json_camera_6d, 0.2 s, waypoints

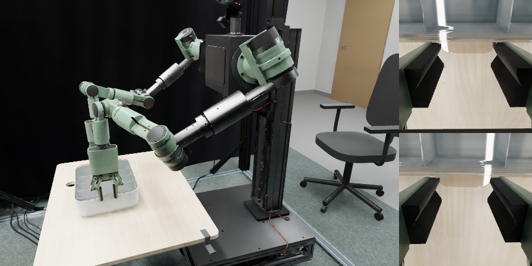R -464 126 1354, 1 94 35, -92 14 -36, 40. L -341 235 1065, 0 94 33, 93 -12 35, 40. Base. Camera 677, 0 -94 -34
{"right": {"position": [-0.464, 0.126, 1.354], "rotation": [0.382, 0.322, -0.866, -0.924, 0.142, -0.355], "gripper": 0.040}, "left": {"position": [-0.341, 0.235, 1.065], "rotation": [-0.374, -0.307, 0.875, 0.927, -0.123, 0.353], "gripper": 0.040}, "base": [0.000, 0.000, 0.000]}

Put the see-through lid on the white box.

{"right": {"position": [-0.465, 0.126, 1.356], "rotation": [0.385, 0.319, -0.866, -0.923, 0.141, -0.359], "gripper": 0.057}, "left": {"position": [-0.341, 0.234, 1.063], "rotation": [-0.373, -0.309, 0.875, 0.928, -0.121, 0.353], "gripper": 0.057}, "base": [0.000, 0.000, 0.000]}
